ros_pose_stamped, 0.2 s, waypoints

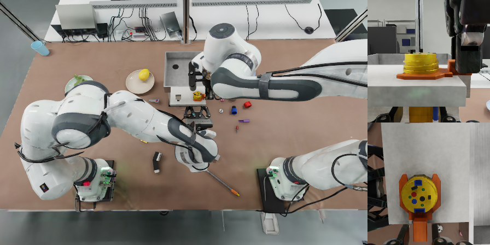R 338 -94 274, 0 -3 -100, 100 1 0, 28. L 333 -44 210, 100 1 0, 1 -100 0, 42. Camera -54 20 937, 35 1 -94, -1 -100 -1
right_pose: {position: {x: 0.3379, y: -0.0940, z: 0.2741}, orientation: {x: 0.704, y: 0.710, z: -0.011, w: 0.010}}
right_gripper: {position: 0.0276}
left_pose: {position: {x: 0.3325, y: -0.0444, z: 0.2105}, orientation: {x: -0.709, y: 0.000, z: -0.705, w: 0.004}}
left_gripper: {position: 0.0423}

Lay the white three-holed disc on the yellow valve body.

right_pose: {position: {x: 0.3380, y: -0.0937, z: 0.2765}, orientation: {x: 0.704, y: 0.710, z: -0.010, w: 0.010}}
right_gripper: {position: 0.0296}
left_pose: {position: {x: 0.3300, y: -0.0445, z: 0.2090}, orientation: {x: -0.711, y: -0.001, z: -0.703, w: 0.003}}
left_gripper: {position: 0.0421}
